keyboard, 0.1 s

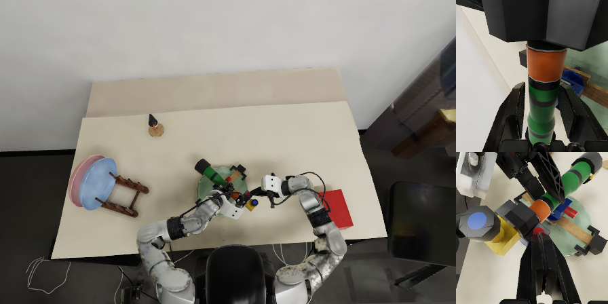R 98 898 270, -86 52 2, 1 -2 100, 0. L 13 920 292, 35 69 63, -47 71 -52, 30. Camera 1023, 1 90 43, 100 -1 0

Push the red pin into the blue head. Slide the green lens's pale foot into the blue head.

R> d2 r5 L> x30
